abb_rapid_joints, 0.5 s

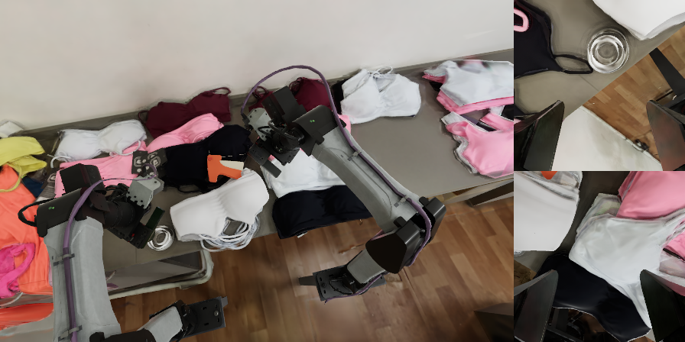R joints 23 100 100 -65 -3 -19, 356 -102 203, 38 22 -90, 65 -75 9, 87. L joints 14 82 77 -75 12 57, 254 307 169, 22 -17 -96, -69 -72 -4, 87. Camera 51 31 802, 42 -10 -90, -22 -97 0
T_ROB_R: MoveAbsJ [23.1,99.5,100.1,-64.6,-3.0,-18.6], vmax, fine, tool0;
T_ROB_R: g_MoveTo 87.0;
T_ROB_L: MoveAbsJ [14.1,82.4,77.4,-74.6,12.3,57.5], vmax, fine, tool0;
T_ROB_L: g_MoveTo 87.0;

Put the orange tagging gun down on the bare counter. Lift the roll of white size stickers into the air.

T_ROB_R: MoveAbsJ [29.8,111.2,109.7,-61.1,-3.0,-27.8], vmax, fine, tool0;
T_ROB_L: MoveAbsJ [13.8,85.0,68.9,-70.3,12.9,76.6], vmax, fine, tool0;
